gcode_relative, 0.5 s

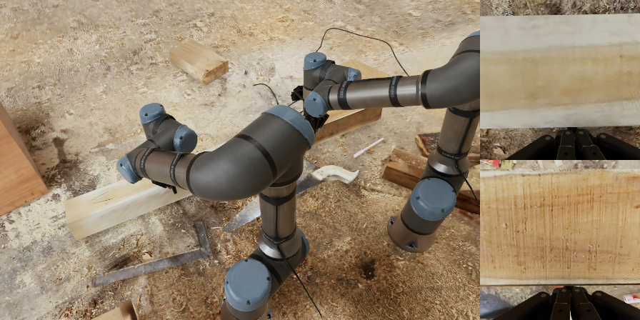R 457 -194 89, -20 -1 -98, 3 -100 1, 0. L 442 365 90, -20 -1 -98, 3 -100 1, 0. Camera -339 482 1147, 58 -27 -77, -42 -91 0

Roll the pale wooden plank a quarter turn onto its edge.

T1 G91 G1 X28.2 Y0.9 Z25.7 A-0.4 B15.8 C0.0 S0.0
T2 G91 G1 X28.3 Y1.1 Z25.3 A-0.3 B15.6 C0.0 S0.2
